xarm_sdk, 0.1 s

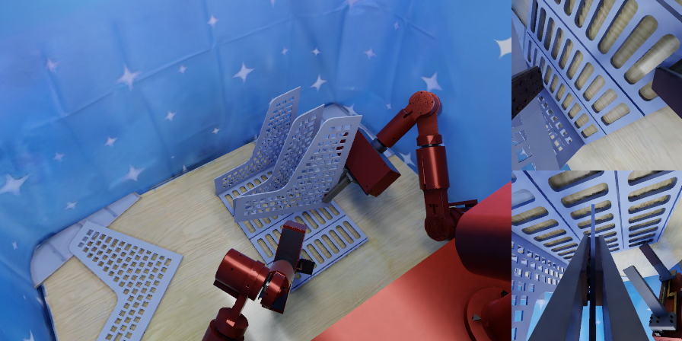R 372 -184 92, 7 65 -75, -96 25 14, 3. L 311 -40 58, 39 -48 -79, -49 61 -61, 94. Camera 43 229 852, 51 -32 -79, -53 -85 0
right.set_servo_cartesian([371.9, -183.7, 92.0, 169.8, 40.0, -111.4])
right.set_gripper_position(23)
left.set_servo_cartesian([311.2, -39.5, 57.7, -142.1, 0.1, -141.1])
left.set_gripper_position(850)

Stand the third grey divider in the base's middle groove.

right.set_gripper_position(0)
left.set_servo_cartesian([309.6, -41.3, 57.9, -142.2, 0.1, -141.3])
